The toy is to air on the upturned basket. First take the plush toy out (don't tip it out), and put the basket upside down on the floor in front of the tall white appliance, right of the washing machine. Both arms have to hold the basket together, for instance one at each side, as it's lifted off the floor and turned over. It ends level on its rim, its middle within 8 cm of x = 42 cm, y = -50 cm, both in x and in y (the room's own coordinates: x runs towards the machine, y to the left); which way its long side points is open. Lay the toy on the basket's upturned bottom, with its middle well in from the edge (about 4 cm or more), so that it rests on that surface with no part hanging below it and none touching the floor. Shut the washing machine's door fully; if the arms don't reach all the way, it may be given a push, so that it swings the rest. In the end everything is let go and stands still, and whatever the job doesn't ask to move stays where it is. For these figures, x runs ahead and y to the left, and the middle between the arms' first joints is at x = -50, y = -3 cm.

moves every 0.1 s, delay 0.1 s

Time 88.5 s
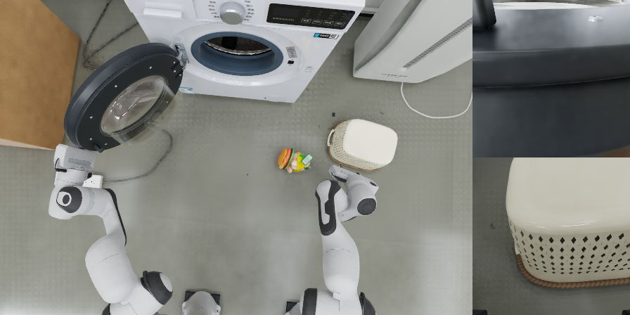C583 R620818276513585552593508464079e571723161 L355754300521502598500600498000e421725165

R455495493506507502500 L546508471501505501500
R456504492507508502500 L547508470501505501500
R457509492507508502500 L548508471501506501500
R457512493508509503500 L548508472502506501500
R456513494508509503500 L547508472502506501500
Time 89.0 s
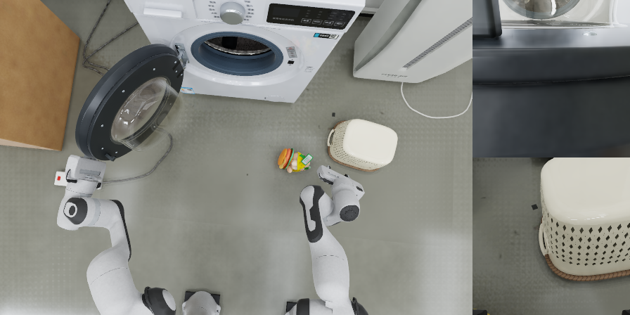C583 R605816274516580558590513458079e566720157 L367754290526502597500600498000e427715156

R456513494508509504500 L546508473502506501500
R456512494509508504500 L546507474501506501500
R457512495509508504500 L546507475501506501500
R458513495508508504500e503507507 L546506476501507501500
R461512495508509505500 L546506477501507501500
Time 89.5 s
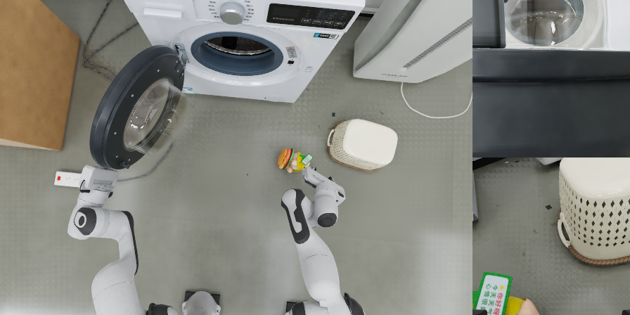C583 R589818272518574565585521452079e564721158 L381754282532502595501600498000e432707148

R462513496508509504500 L546506478501507501500
R462515496508509504500 L546506480501508502500
R462518497508510504500 L547506480501508502500
R462521497508510504500e479520512 L547505481501508502500
R461522498508509504500e473523512 L547505482501508502500
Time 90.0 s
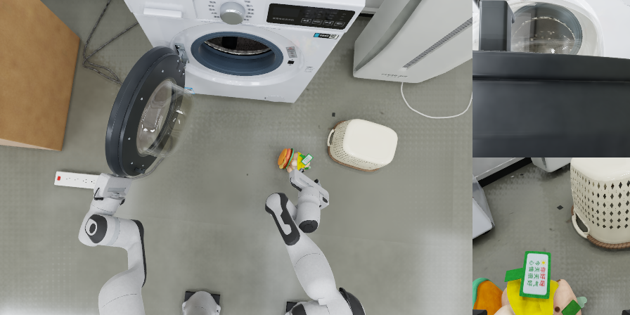C583 R575819270521568571579530447079e563722159 L395755275538501592501600498000e437702141

R471520500506507502500 L546505482501508503500
R482516501504504500500 L546505483500507503500
R493513503502503500500 L546505484499507503500
R500510505 L546504485499507503500
R501509505e487510503 L545504486499507503500
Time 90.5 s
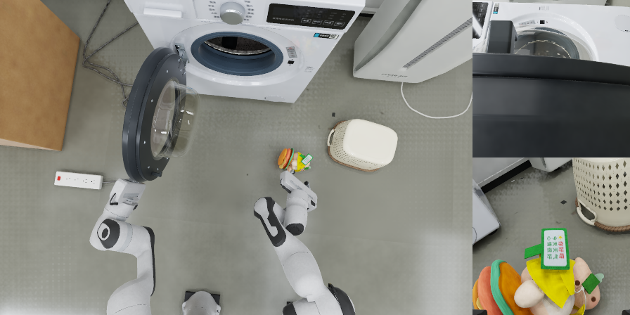C583 R568821268523565572576534445079e557725159 L410755270546503589500600497000e442699135

R499510505e485510502 L544504487498506503500
R495510504 L532504490499504503500
R494510503 L530504492499504503500
R495507502 L527504494499504503500
R499502503 L526504495499504504500
